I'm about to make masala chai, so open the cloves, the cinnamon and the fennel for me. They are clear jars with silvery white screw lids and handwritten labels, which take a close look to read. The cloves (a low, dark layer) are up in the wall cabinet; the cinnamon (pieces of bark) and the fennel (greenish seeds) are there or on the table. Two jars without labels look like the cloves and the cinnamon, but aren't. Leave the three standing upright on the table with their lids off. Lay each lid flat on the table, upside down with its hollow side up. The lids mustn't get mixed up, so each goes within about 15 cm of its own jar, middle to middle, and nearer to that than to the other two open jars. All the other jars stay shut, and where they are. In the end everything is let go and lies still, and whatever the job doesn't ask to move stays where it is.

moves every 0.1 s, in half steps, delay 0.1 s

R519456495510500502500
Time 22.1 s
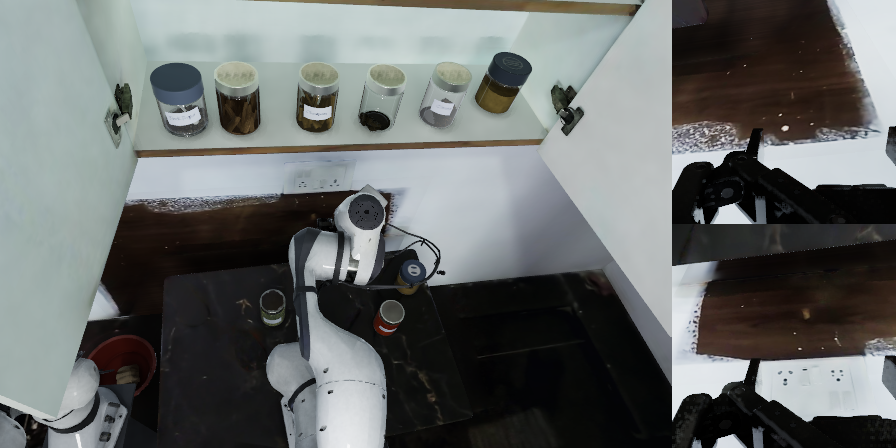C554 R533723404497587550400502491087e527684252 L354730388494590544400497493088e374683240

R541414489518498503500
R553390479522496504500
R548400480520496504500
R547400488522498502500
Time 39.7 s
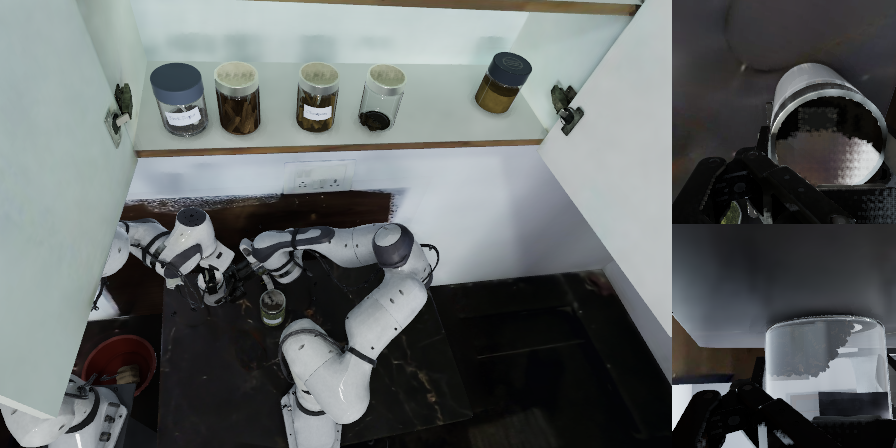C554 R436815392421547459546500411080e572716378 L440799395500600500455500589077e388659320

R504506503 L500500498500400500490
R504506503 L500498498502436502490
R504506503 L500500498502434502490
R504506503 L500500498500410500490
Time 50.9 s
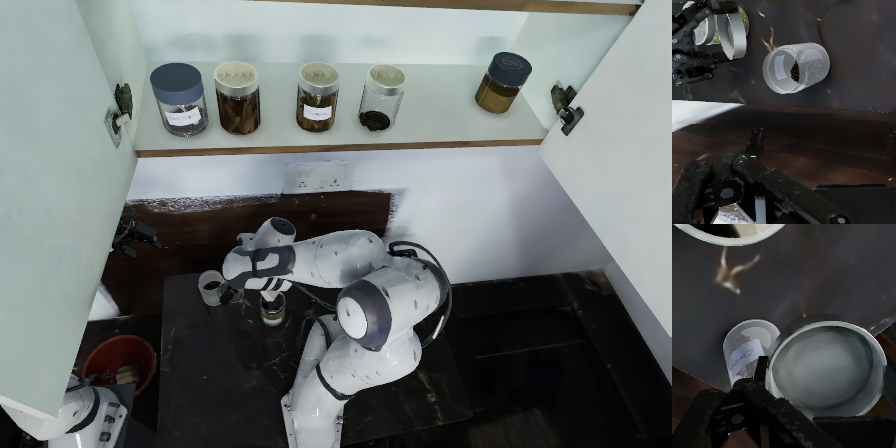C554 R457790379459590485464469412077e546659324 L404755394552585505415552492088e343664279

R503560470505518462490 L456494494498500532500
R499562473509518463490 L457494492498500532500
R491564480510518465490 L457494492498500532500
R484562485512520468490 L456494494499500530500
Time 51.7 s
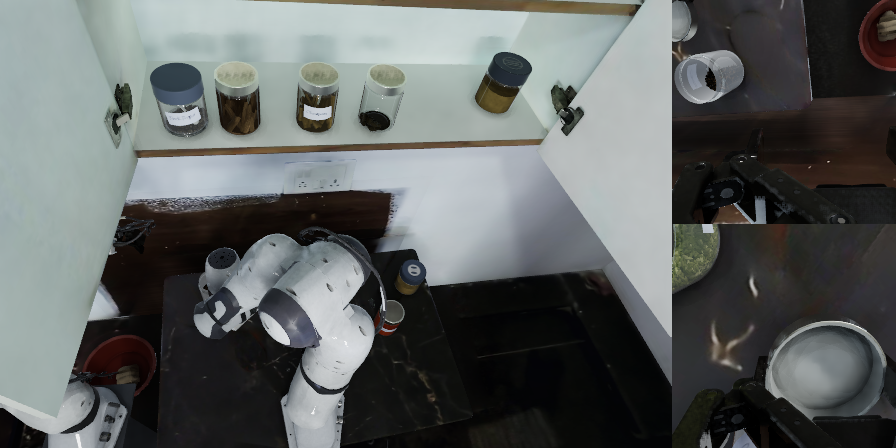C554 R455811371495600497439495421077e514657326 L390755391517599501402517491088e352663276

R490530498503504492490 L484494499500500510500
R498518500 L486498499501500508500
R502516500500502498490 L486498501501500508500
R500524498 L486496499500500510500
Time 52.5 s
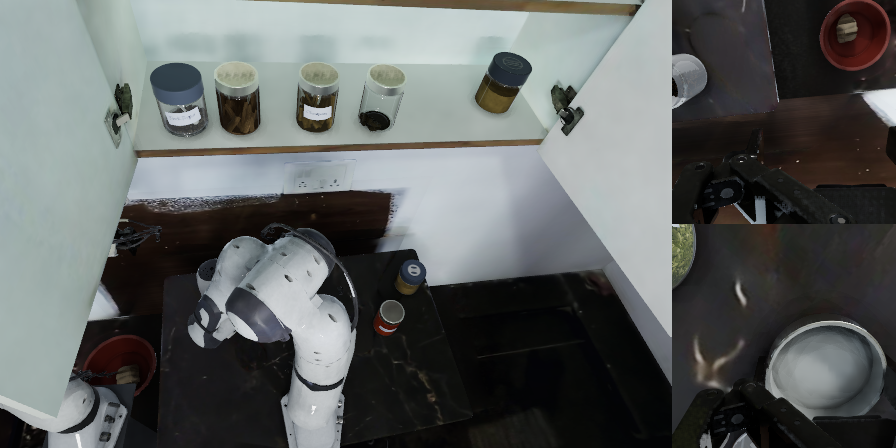C554 R453820371500600500436500423077e500661330 L385755390503600500400503491088e355662276

R500518500500502498490 L492494501501500506500
R500512500 L493496503
R500504498 L495496503
L498498502
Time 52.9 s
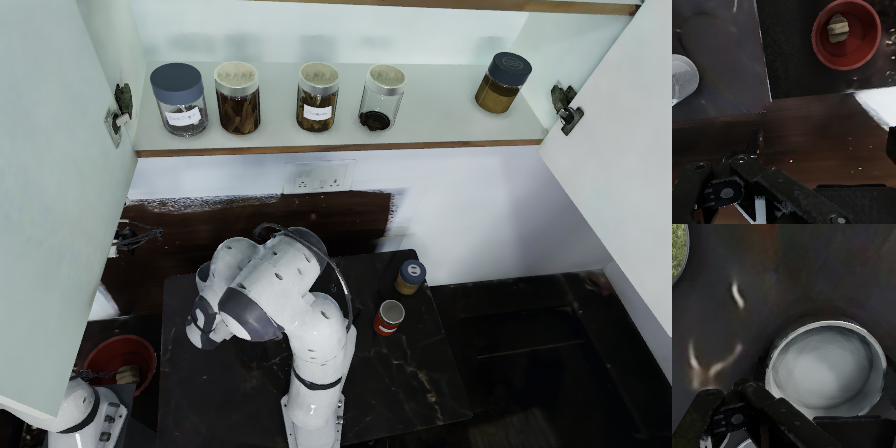C554 R453822371500600500435500424077e497662330 L384754389500600499400500491088e355662275

L498496502
L498496502
L498496502
L496496501
L496496501
L498498502
hold
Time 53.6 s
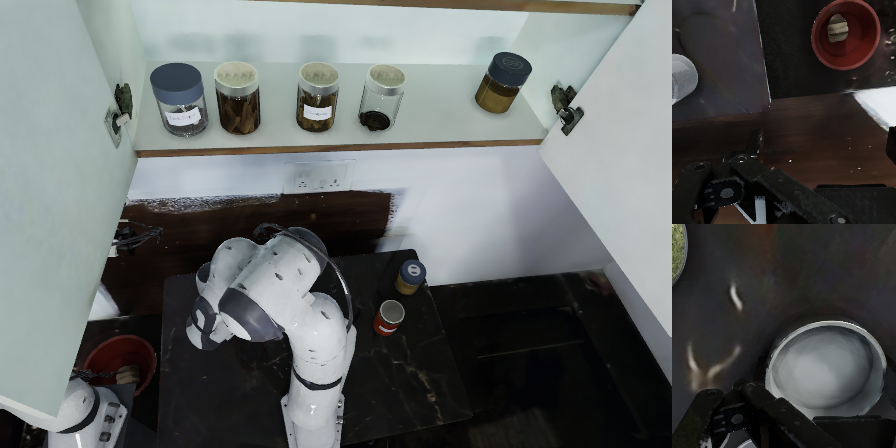C554 R453822371500600500435500424077e497662330 L383754390500600499400500491088e355662276

hold
R500500500502500500514 L498498502502526500500
R500498500500500500510 L498498502502552500500
R500488500500500500510 L500498500500558498500
R500476502500500500505 L498498500500558498500
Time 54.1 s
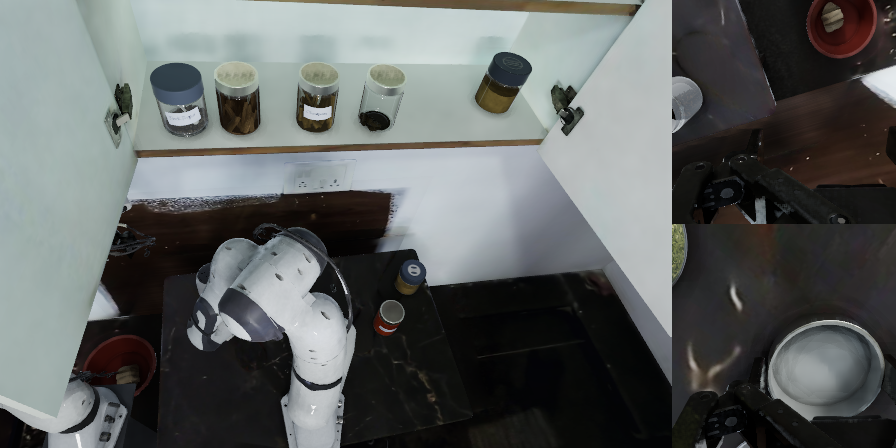C554 R453822371500600501435501424085e498661330 L383754390499600500401499516088e353662276

R500452500 L498498500500560500500
R503436496 L498498500500560500500
R520440514498484502500 L498498500500558500500
R539456530497468506500 L498498502500558498500
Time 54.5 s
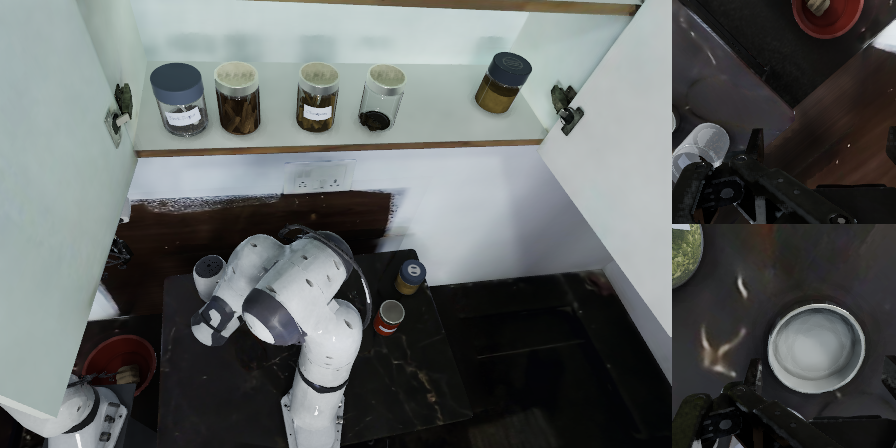C554 R453812371500600501437500422087e510658327 L384754390499600500418499557088e348663277

R548466537496466511500 L498498500500560498500
R546460529494468513500 L498498500500560498500e481506505
R543454520491470519500 L498498500500558500500e483504505
R545452520488474522500 L498498502500558500500
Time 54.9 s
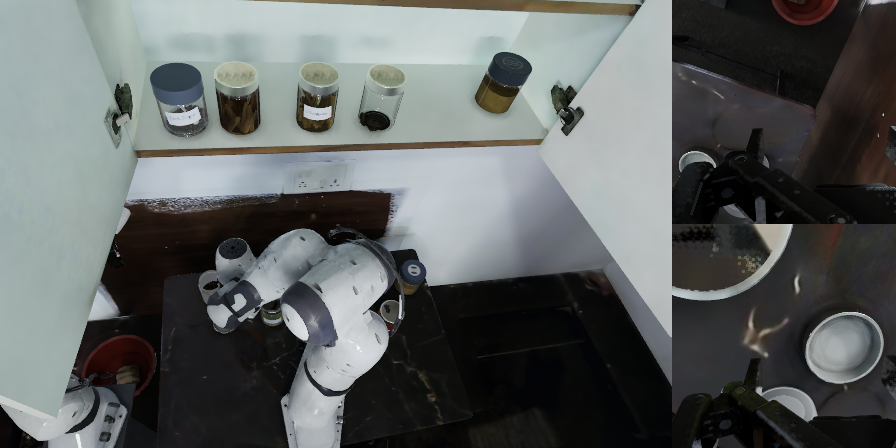C554 R461804377492600497458494410087e528656325 L383754390500600500451500587088e343665278

R546452515489476528500 L500498502500558500500
R545452510488478530500e608520467 L498498500500558498500
R548454507488480532500e603528460 L498498500500534500500
R552456505490480531500 L498498500500508500500
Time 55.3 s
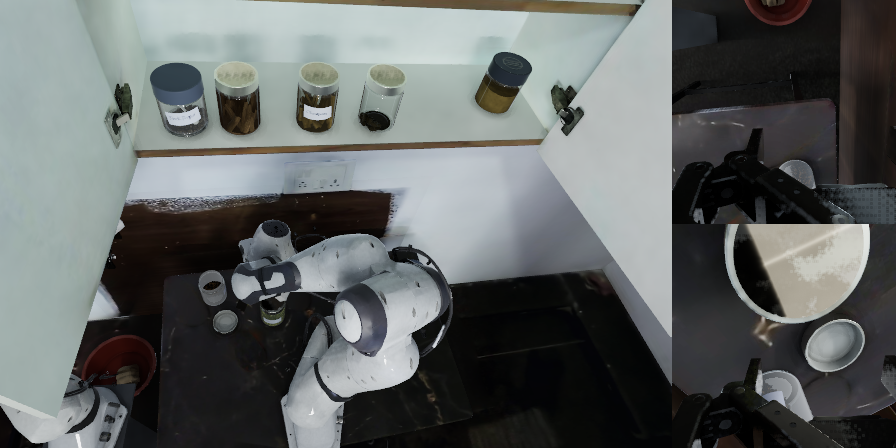C554 R471794380473595486476480405087e550660320 L383754390500600500489500599088e339666280

R556462504494480533500
R560468505498482534500
R562482505502482535500
R564488506506482534500
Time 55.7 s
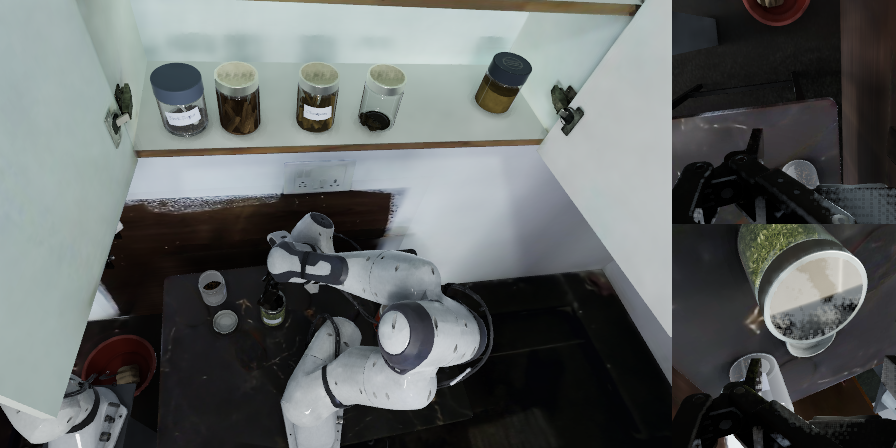C554 R482787381454586478496473404087e568668311 L383754390500600500491500600088e339666280

R564506506508484532500
R564516506512486533500
R556532506514488535500
R552538505514492535500
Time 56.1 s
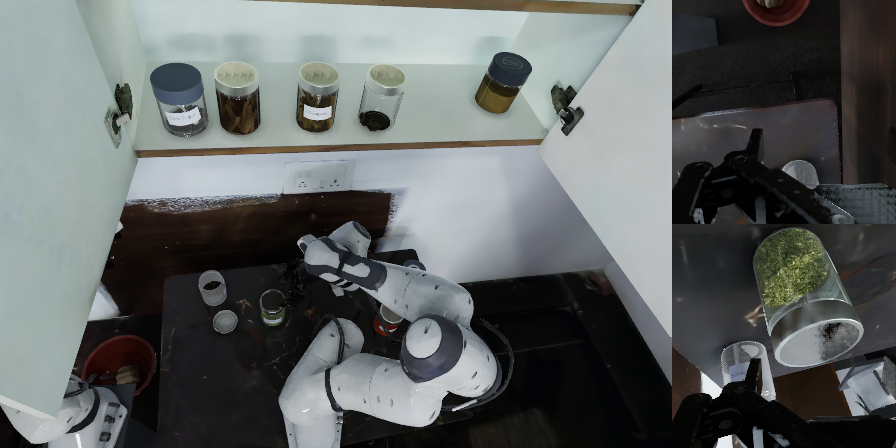C554 R494788382437574478512481402087e579676305 L383754390500600500491500600088e339666280

R530526503509496520500
R520526502507498518500
R516528501507500518500
R522536502508502524500
